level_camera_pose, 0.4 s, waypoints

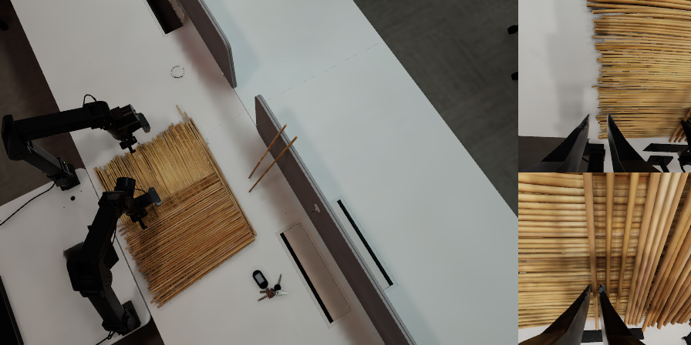R -475 1278 160, 1 100 -3, 52 -3 -85, 13. L -515 1200 426, -2 100 0, 52 1 -85, 26. Camera 1303, -1 97 24, 100 1 0
R381819290501600497552497415013 L371800357498600500552501415026

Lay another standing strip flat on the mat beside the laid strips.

R382817290501600497552497415012 L371800357498600500552501414026
